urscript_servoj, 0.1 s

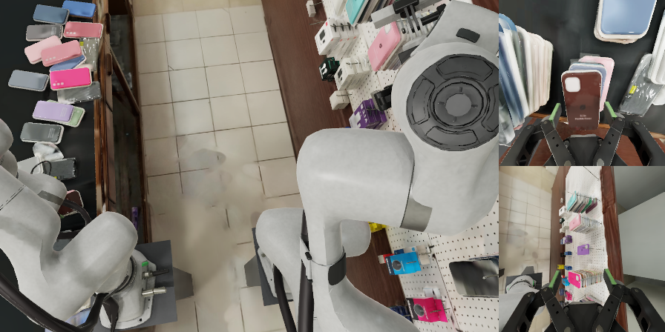R joints -9 -73 1 -126 -24 91 -26, 179 -388 961, 48 -50 -72, 2 -81 58, 91. L joints 42 57 -3 -132 -23 189 -40, 292 539 73, -2 1 -100, 96 27 -2, 90. Camera -83 -30 1423, 31 -12 -94, -15 -99 8
servoj([-0.1649, -1.2713, 0.0092, -2.2031, -0.4237, 1.5837, -0.4523]) # right
rq_move(0) # right
servoj([0.7378, 1.0031, -0.0488, -2.2967, -0.4009, 3.3066, -0.6971]) # left
rq_move(2) # left

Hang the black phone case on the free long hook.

servoj([0.7724, 1.0362, -0.0791, -2.2799, -0.3917, 3.3213, -0.6928]) # left
rq_move(1) # left
